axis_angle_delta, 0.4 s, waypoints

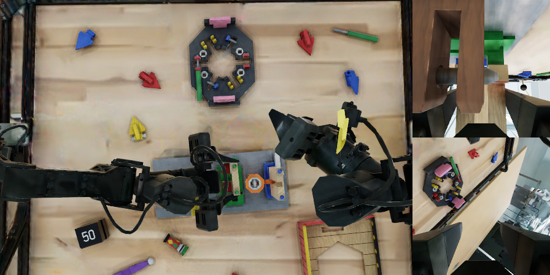R 65 -108 254, 60 61 -52, 6 61 79, 49. L -37 -36 80, 7 -87 -49, 100 9 -1, 60. Camera 3 -4 870, 5 3 -100, 0 -100 -3

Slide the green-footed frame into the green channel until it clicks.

right position: 0.0 0.0 0.0; rotation: -0.70 -0.71 -0.11 0.1; gripper: 4.9
left position: -0.5 0.0 0.1; rotation: 0.05 -0.19 -0.98 0.7; gripper: 1.9
